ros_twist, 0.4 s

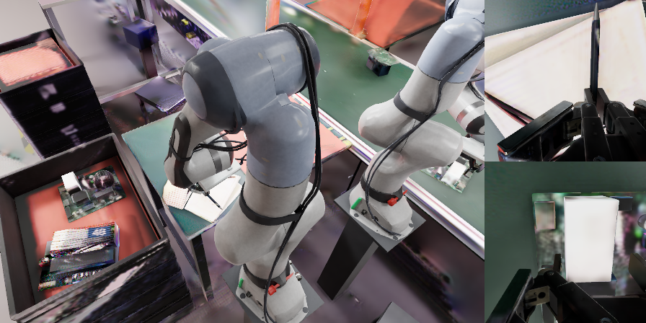R -77 -590 35, 3 0 -100, 98 20 3, 73. L 342 222 35, -1 1 -100, -14 99 1, 9. Camera -248 475 940, 53 -37 -76, -56 -83 0

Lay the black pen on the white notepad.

right_twist: {linear: {x: -0.001, y: 0.000, z: -0.001}, angular: {x: 0.00, y: 0.00, z: -0.01}}
right_gripper: {position: 0.073}
left_twist: {linear: {x: 0.000, y: 0.000, z: -0.001}, angular: {x: 0.00, y: 0.00, z: 0.00}}
left_gripper: {position: 0.000}
